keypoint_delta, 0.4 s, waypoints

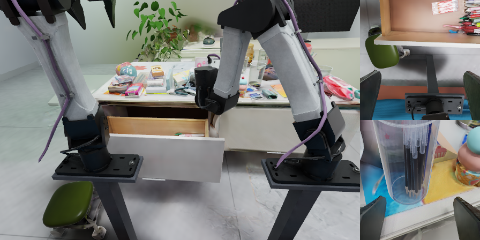R 154 316 704, 48 5 88, 88 -5 -47, 69. L -245 42 618, 4 87 48, 100 0 -7, 87. Camera 819, -2 54 84, 100 4 0

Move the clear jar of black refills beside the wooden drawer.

R510516539497490499491498506
